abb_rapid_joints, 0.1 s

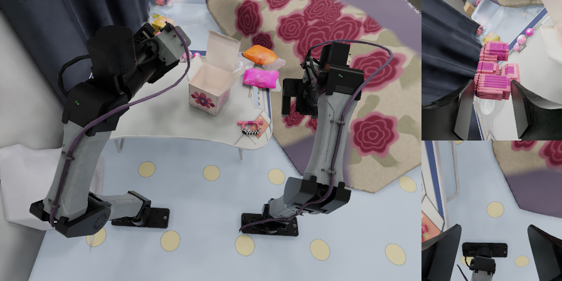R joints -10 85 109 -86 -6 -9, 277 -269 37, 48 2 -88, 1 -100 -2, 87. L joints -25 70 109 -50 -10 43, 304 144 227, 95 -26 -19, -32 -65 -69, 47. Camera -171 -14 638, 49 1 -87, 5 -100 2
T_ROB_R: MoveAbsJ [-10.4,84.9,109.4,-86.2,-5.8,-9.1], vmax, fine, tool0;
T_ROB_R: g_MoveTo 87.0;
T_ROB_L: MoveAbsJ [-25.1,70.3,109.0,-50.1,-9.6,42.6], vmax, fine, tool0;
T_ROB_L: g_MoveTo 47.1;

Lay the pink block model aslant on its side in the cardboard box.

T_ROB_L: MoveAbsJ [-30.0,76.5,120.0,-56.5,-13.6,26.0], vmax, fine, tool0;
T_ROB_L: g_MoveTo 2.3;
